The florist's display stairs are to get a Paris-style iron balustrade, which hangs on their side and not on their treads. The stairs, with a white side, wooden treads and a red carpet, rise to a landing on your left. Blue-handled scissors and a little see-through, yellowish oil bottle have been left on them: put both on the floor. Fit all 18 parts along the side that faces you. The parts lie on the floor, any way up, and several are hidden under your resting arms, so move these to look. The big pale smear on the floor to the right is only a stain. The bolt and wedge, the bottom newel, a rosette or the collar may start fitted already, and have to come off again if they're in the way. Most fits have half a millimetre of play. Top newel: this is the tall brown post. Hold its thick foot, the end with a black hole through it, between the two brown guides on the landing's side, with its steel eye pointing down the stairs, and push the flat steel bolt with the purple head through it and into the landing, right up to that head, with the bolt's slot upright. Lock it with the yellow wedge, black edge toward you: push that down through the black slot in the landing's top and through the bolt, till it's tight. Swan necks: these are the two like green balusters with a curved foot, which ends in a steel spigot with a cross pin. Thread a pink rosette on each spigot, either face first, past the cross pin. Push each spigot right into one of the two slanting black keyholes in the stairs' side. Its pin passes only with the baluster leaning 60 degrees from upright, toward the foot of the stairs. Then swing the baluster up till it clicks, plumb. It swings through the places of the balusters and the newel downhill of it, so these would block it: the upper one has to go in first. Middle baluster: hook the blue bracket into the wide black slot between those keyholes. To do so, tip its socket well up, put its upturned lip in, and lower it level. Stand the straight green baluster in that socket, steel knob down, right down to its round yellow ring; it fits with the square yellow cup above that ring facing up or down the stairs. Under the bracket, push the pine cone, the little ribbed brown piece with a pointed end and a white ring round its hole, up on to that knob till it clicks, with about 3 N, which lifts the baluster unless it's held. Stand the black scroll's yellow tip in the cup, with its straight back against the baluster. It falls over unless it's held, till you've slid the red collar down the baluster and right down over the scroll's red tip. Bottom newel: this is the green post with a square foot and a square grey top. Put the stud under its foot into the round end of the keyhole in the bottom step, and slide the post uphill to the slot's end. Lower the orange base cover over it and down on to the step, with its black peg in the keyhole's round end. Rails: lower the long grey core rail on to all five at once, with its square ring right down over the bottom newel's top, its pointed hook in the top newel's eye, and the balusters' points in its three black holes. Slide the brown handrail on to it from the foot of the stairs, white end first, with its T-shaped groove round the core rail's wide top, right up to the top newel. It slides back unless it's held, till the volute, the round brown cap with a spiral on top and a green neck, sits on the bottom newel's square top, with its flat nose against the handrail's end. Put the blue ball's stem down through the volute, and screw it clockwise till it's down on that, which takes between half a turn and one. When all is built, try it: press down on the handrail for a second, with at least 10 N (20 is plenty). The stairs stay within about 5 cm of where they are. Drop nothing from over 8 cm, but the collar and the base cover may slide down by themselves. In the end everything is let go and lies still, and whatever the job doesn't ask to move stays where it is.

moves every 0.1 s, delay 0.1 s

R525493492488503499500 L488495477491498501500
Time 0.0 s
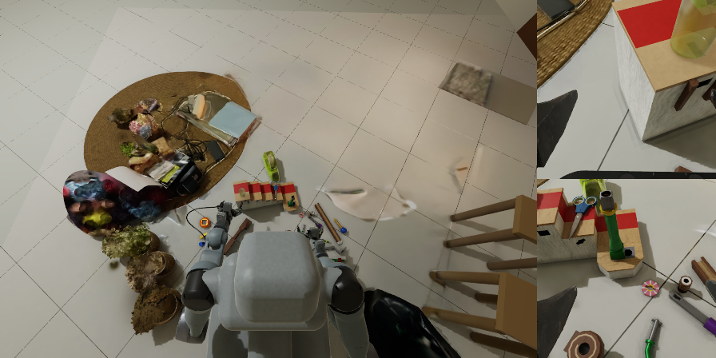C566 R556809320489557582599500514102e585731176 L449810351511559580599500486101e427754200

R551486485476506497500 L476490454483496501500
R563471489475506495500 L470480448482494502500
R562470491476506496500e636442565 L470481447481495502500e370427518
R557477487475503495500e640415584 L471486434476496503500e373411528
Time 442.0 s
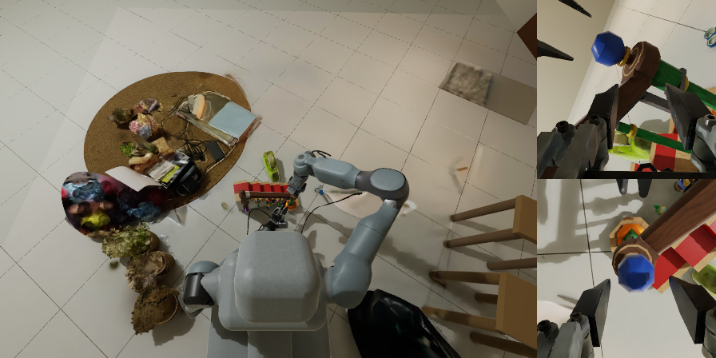C566 R540787358497600498416498554050e603663314 L530800345557517580532585459038e425762223

R506498503e469458503
R506498504e466460502
R505498503e464462502
R505498503e462464501
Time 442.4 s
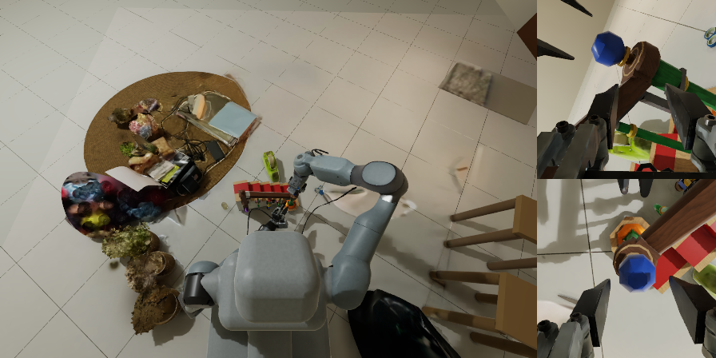C566 R540788357497600498416499554050e593652316 L530800345557517580532585459038e425762223

R505498504
R504498503
R501498502
R499498502
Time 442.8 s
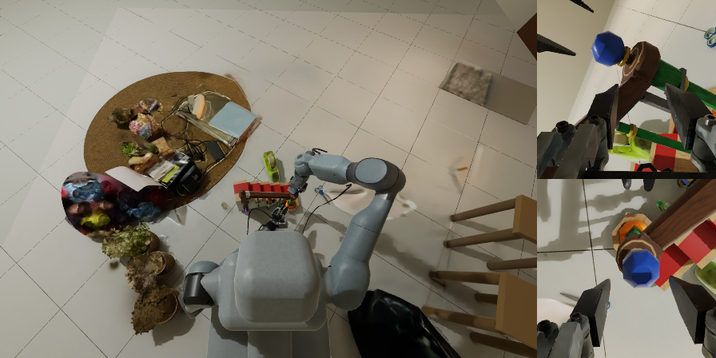C566 R541787358497600498416499554050e587646316 L530800345557517580532585459038e425762223

hold
hold
hold
hold
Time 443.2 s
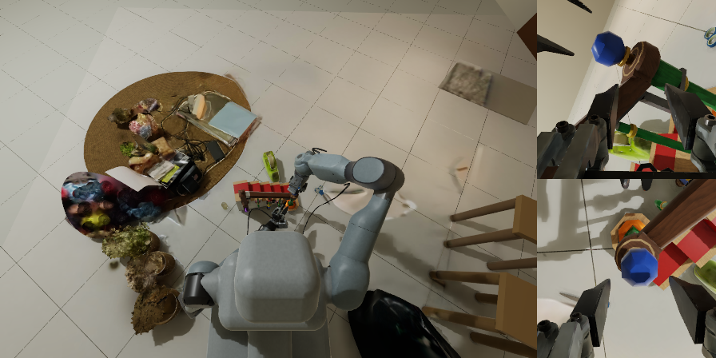C566 R542787358497600498416498555050e585645316 L530800345557517580532585459038e425762223

hold
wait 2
R500504500501478500500
R500508500501456499500
R500506497500451499500
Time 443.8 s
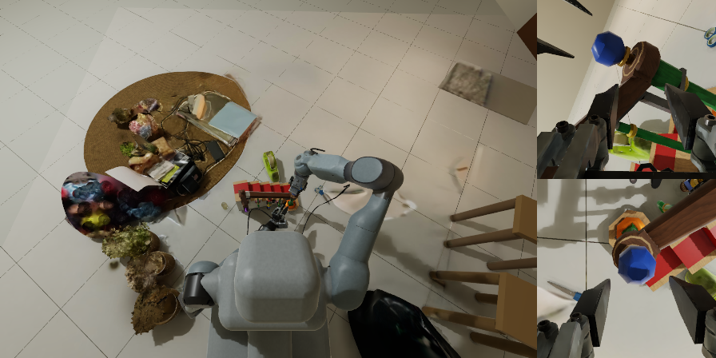C566 R542788359498600499403498524050e584644317 L530800345557517580532585459038e425762223

R500503497499451499500
R501502497499451499500e509507500
R498501497499451500500e511508500
R497501497499452501500
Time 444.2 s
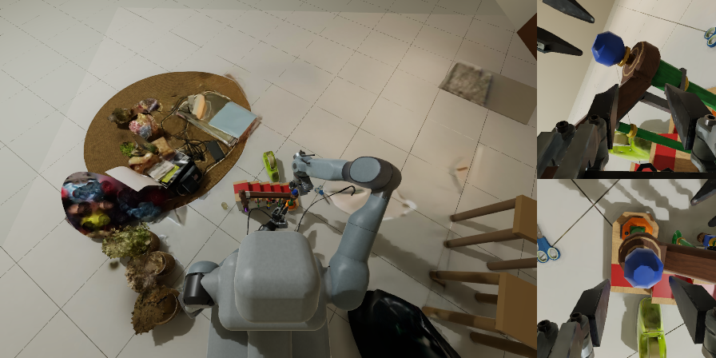C566 R543789360501600499413500451050e584646317 L530800345557517580532585459038e425762223

R497501496499451501500
R498501495498448501500e485489500
R499501495498444500500e471480500
R504499496499442498500e471481499
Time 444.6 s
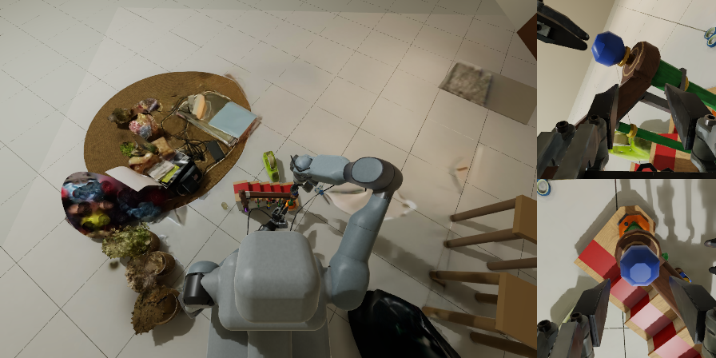C566 R541789361500600499467500406050e583645317 L530800345557517580532585459038e425762223

R505500496499445498500
R503500496499450499500
R501500497500451500500
R501500497500451500500e498498499
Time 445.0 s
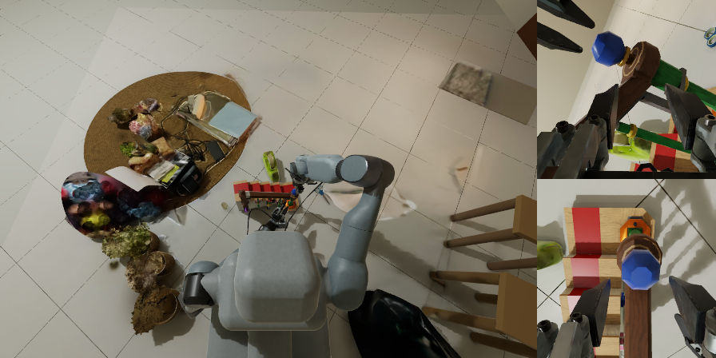C566 R541789361502600501545500411050e575640317 L530800345557517580532585459038e425762223

R501501496499450499500e502501500
R499509497499468500500
R497517498499485501500
R499521498499493501500
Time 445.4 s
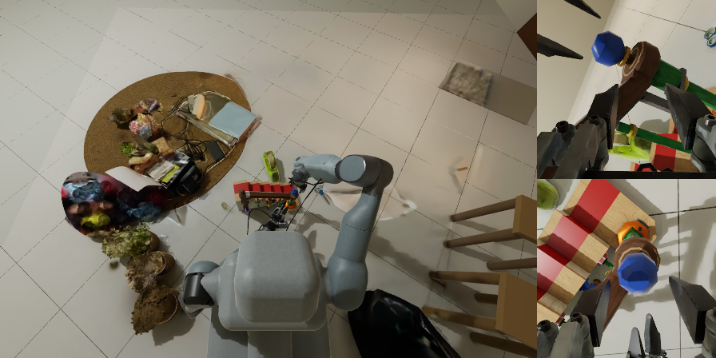C566 R541792361502600501583499444050e575641318 L530800345557517580532585459038e425762223

R500521499e506519508
R500513499e507513505
R498504499
R498500501
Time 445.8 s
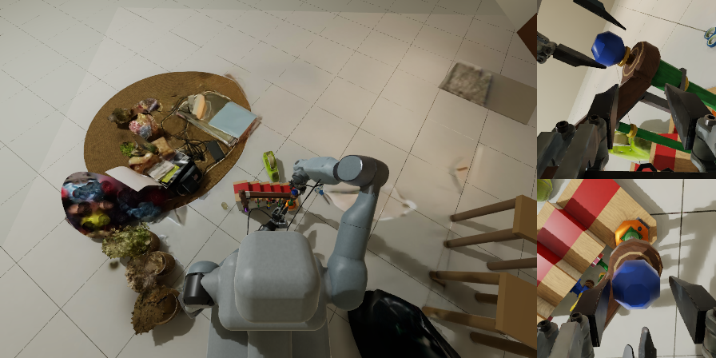C566 R541797360502600501584499445050e575646320 L530800345557517580532585459038e425762223

hold
R499500500500500500460
R499500500500500500460
R500500500500500500461
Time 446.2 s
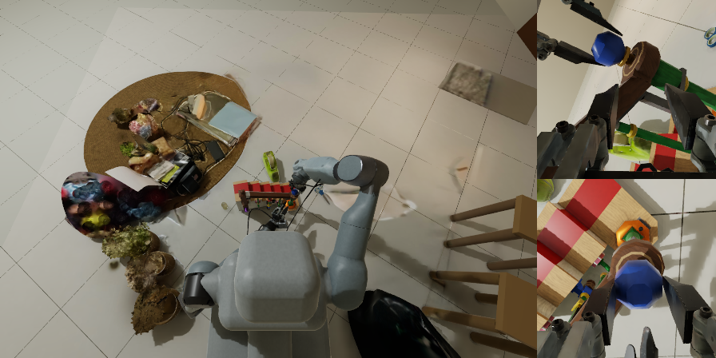C566 R541797361502600501584499445036e575646320 L530800345557517580532585459038e425762223

R500500500500500500465
R500500500500500500465
R500500500500500500465
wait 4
R500501500500520500490
R500503500500540500490
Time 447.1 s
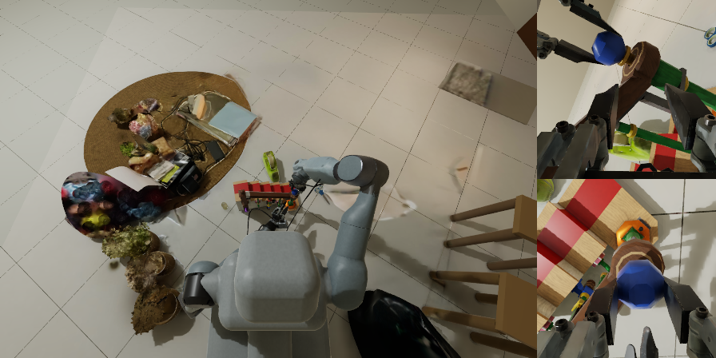C566 R541797361502600501576499435036e576647320 L530800345557517580532585459038e425762223

R500503499500545500490
R500503499500545500490
R500504499500545500490e521516500
R500504499500545500490e519516500
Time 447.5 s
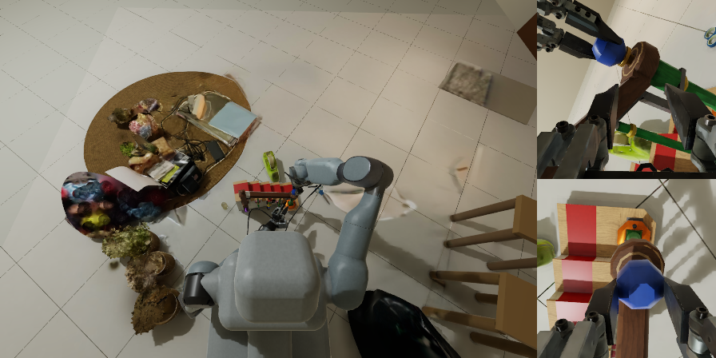C566 R542797361502600500516499401036e583651320 L530800345557517580532585459038e425762223

R500504499500546500490
R501504499500545500490
R501504499500545500490e506508500
R501504499500545500490e494499502
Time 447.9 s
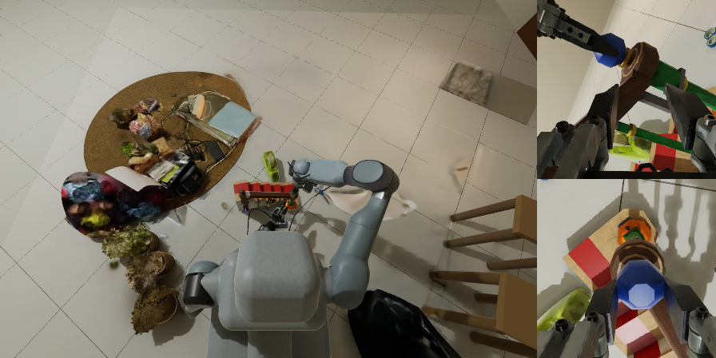C566 R542798360500600498450499414036e590656319 L530800345557517580532585459038e425762223

R502504499500546499490
R503504498499549499490
R502504498499550499490e486492503
R502504498500550499490e486492503
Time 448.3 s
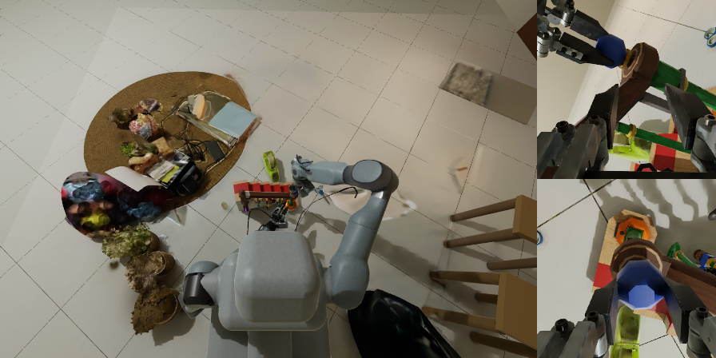C566 R542798360499600498407498463036e589656320 L530800345557517580532585459038e425762223

R503504498500550499490
R503504497499546499490
R502504497499545500490
R501504497500545500490
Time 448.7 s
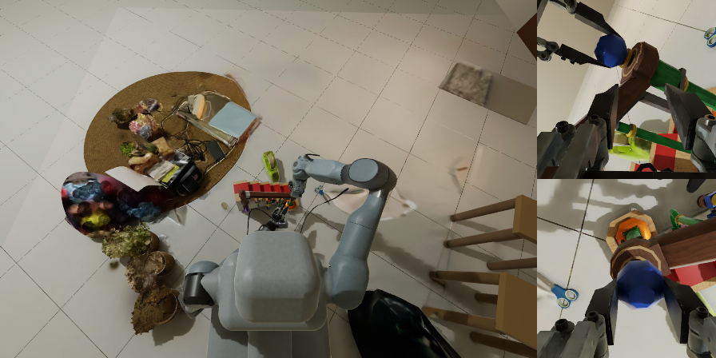C566 R542798359498600499406498535036e588655320 L530800345557517580532585459038e425762223

R501504497499545500490
R500504496499545500490
R500504497499546500490
R500504497499545500490
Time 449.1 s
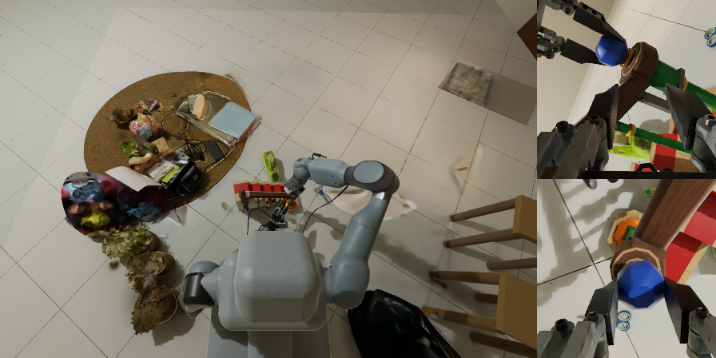C566 R541798359498600500451499587036e593660319 L530800345557517580532585459038e425762223

R500504497500545500490
R499504498500545500490
R499504497500525500490e504506499
R499503498500505501490e495495502
